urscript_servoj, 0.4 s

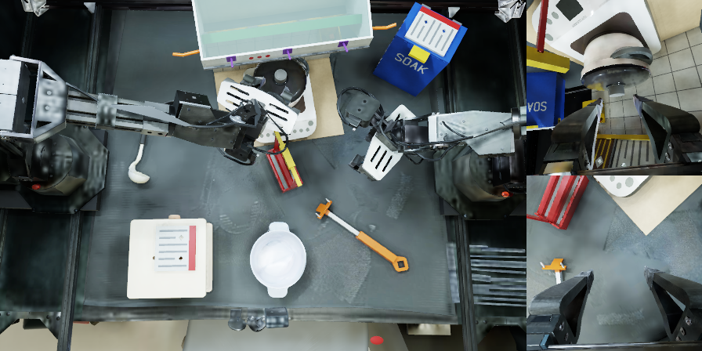R joints -4 -20 51 -8 38 37, 30 -191 92, 11 33 -94, 83 -55 -10, 63. L joints 1 17 10 51 54 88, 150 -3 144, 64 -28 -71, 41 91 1, 39. Camera -177 14 870, 20 0 -98, 2 -100 0
servoj([-0.0774, -0.3485, 0.8976, -0.1318, 0.6625, 0.6391]) # right
rq_move(0) # right
servoj([0.0255, 0.2886, 0.1705, 0.8898, 0.9506, 1.5354]) # left
rq_move(99) # left

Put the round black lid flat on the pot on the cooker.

servoj([-0.0403, 0.2255, 0.2365, 0.9121, 0.9778, 1.4674]) # left
rq_move(103) # left
